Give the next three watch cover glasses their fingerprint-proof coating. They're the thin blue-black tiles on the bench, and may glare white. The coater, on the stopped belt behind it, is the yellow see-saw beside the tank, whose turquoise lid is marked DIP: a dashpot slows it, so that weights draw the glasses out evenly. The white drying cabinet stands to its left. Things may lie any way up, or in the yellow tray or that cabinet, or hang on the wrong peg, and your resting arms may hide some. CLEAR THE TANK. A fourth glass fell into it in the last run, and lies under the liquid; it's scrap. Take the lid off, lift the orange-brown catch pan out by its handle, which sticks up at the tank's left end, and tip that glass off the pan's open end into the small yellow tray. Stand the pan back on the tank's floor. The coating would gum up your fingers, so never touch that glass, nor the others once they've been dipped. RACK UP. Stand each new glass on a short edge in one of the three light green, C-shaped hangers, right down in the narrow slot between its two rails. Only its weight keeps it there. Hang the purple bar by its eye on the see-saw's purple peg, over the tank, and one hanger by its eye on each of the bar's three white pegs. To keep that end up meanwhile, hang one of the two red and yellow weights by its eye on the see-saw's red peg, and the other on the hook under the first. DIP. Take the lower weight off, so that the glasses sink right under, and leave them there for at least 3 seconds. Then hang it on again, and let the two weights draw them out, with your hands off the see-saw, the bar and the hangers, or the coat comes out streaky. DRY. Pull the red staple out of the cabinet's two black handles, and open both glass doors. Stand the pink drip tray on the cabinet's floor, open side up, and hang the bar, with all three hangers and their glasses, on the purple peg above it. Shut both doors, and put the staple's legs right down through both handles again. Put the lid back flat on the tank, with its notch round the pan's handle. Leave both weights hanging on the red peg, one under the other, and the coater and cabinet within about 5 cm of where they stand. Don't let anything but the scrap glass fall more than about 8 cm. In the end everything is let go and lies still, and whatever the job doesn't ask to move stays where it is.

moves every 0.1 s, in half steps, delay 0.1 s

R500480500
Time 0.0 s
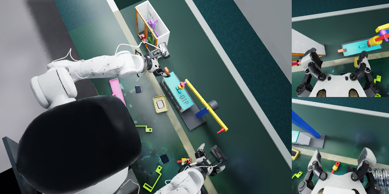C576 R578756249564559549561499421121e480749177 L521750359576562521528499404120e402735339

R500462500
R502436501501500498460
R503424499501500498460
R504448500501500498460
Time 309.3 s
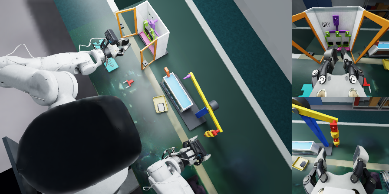C576 R566751260580534550553501415090e548668189 L473756387585520548549502413008e362705330

L522516427
L516510455
L523508455
L529510447
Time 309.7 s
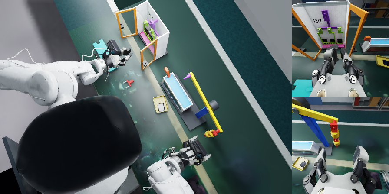C576 R566751260580534550553501415090e548668189 L476758376585521548549502413008e362706327

L536512431e515524500
L524508456e509514504
L534506463
L549508461
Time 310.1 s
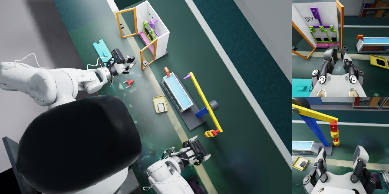C576 R566751260580534550553501415090e548668189 L481760366585521548549502413008e365711327

L553508456
L546504501
L541502545
L530496551
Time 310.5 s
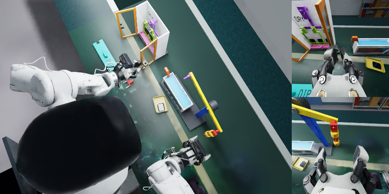C576 R566751260580534550553501415090e548668189 L491762362585521548549501413008e370718328

L498494552
L470498557
L463502556
L473502560
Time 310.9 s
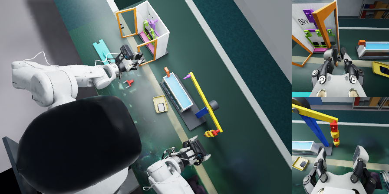C576 R566751260580534550553501415090e548668189 L490761373586520547548501412008e371717332

L482502569
L486500564
L497498565
L512496569
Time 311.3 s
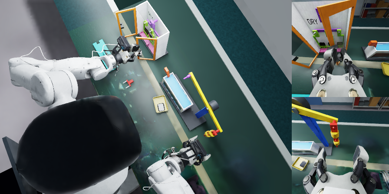C576 R566751260580534550553501415090e548668189 L487762385585521547548501413008e371715334

L512496556
L515496549
L520498549
L525496551
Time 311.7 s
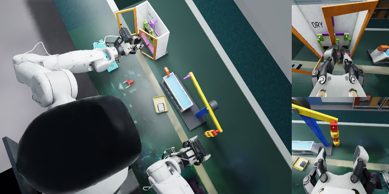C576 R566751260580534550553501415090e548668189 L489761396585521548549501413008e374716339

L527498547
L489500519
L451500493
L429504477
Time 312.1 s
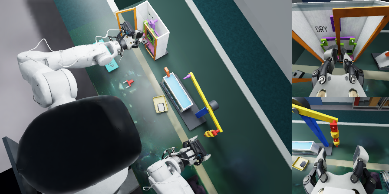C576 R566751260580534550553501415090e548668189 L490761402585520548549501413008e377716341

L427504478
L427504478
L426504493
L425504505
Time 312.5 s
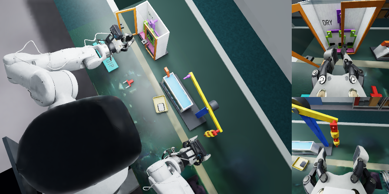C576 R566751260580534550553501415090e548668189 L476761398586520548548501412008e368709336

L423504515
L450506512
L459504527
L458498544
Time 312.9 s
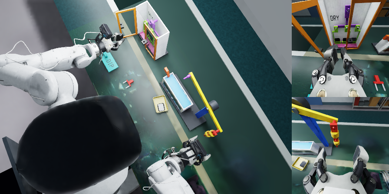C576 R566751260580534550553501415090e548668189 L464761400586521547548501412008e363704332

L445502558
L465500539
L470500541
L467498553
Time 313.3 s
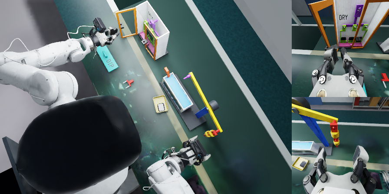C576 R566751260580534550553501415090e548668189 L456761408585521548548501413008e362702333

L457498566
L474498543
L491498549
L501496564
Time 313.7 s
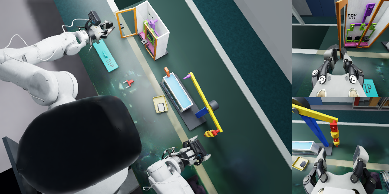C576 R566751260580534550553501415090e548668189 L450761418585521548549501413008e364701337

L501496566
L529498529
L558500498
L556498488e512502517
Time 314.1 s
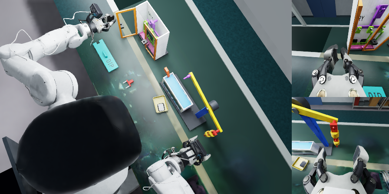C576 R566751260580534550553501415090e548668189 L453761427585521549549502413008e368703342

L542496466e499496502
L533500442
L526504437
L533504447
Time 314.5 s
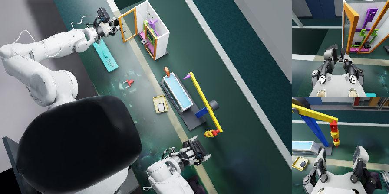C576 R566751260580534550553501415090e548668189 L462760419585520548549502413008e368703342

L546502448
L546500453
L555498466
L562500475
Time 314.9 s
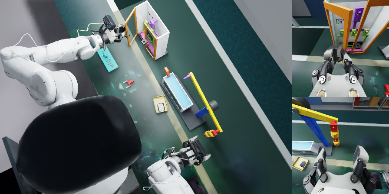C576 R566751260580534550553501415090e548668189 L470761410585521548549502413008e368705341

L559496481
L551496488
L543496493
L537496495
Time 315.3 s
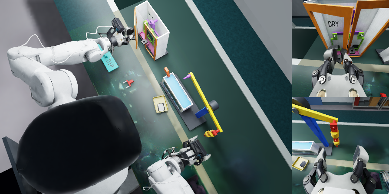C576 R566751260580534550553501415090e548668189 L480761407585521548549501413008e372709343

L525498498
L520498500
L517500501
L517500501
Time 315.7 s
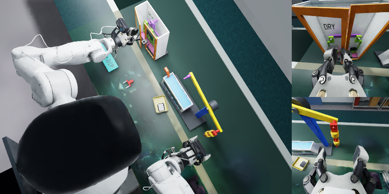C576 R566751260580534550553501415090e548668189 L485761407585520548549501413008e375711344

L515500500
L515500500
L515500500
L513502501
